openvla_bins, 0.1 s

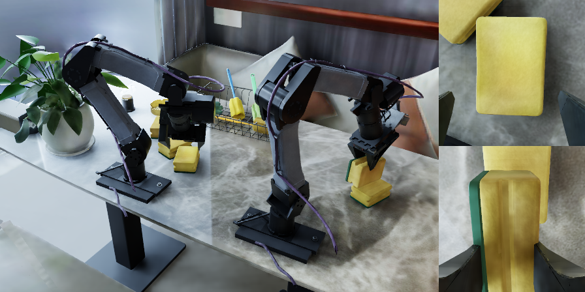R 395 47 1155, 36 68 64, 54 41 -73, 34. L -107 -4 1300, 4 33 94, 100 4 -5, 86. Camera 757, 0 -85 -52

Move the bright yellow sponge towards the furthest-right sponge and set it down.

130 131 129 128 128 128 66 128 128 128 128 128 128 255
